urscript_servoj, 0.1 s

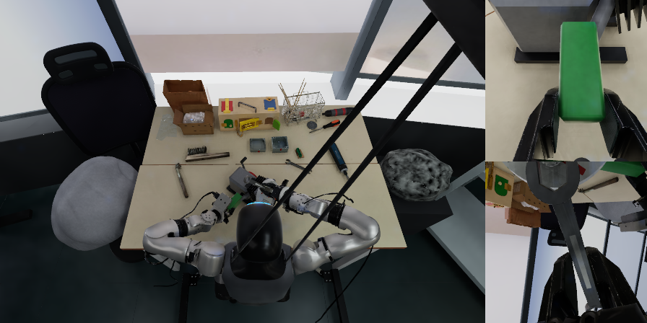R joints -135 -92 117 -49 -96 -12 3, 251 -21 238, 53 73 -44, -84 36 -42, 14. L joints 128 121 101 -41 -78 7 18, 237 104 77, 61 -48 -63, -62 -79 0, 30. Camera -153 33 1061, 53 2 -85, 3 -100 -1
servoj([-2.3514, -1.6038, 2.0443, -0.8478, -1.6726, -0.2148, 0.0450]) # right
rq_move(210) # right
servoj([2.2319, 2.1058, 1.7594, -0.7193, -1.3605, 0.1138, 0.3216]) # left
rq_move(159) # left

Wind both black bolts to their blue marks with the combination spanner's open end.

servoj([-2.3393, -1.5916, 2.0513, -0.8801, -1.7565, -0.2145, 0.0876]) # right
rq_move(255) # right
rq_move(255) # left
